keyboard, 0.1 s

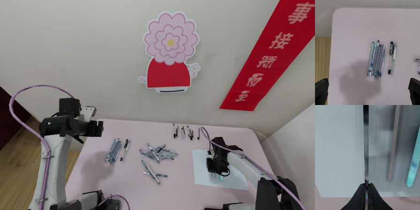R 336 843 232, -1 100 -4, 99 0 -12, 3. L -295 585 343, 1 88 48, 100 1 -4, 90. Camera 896, 2 76 65, 100 -3 0

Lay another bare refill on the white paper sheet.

R> d1 f4 x3
